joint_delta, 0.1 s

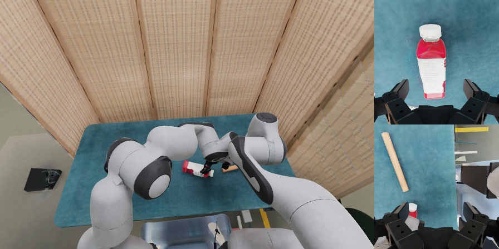R joints -1 -39 -1 -154 -1 112 45, 321 -263 294, -5 -1 -100, -100 2 5, 85. L joints -16 24 -30 -117 36 120 -5, 427 -91 119, 10 35 -93, -95 32 1, 85. Camera -85 23 1083, 65 -2 -76, -2 -100 1

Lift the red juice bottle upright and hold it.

R501500502500501500500500 L491518510510519504487500
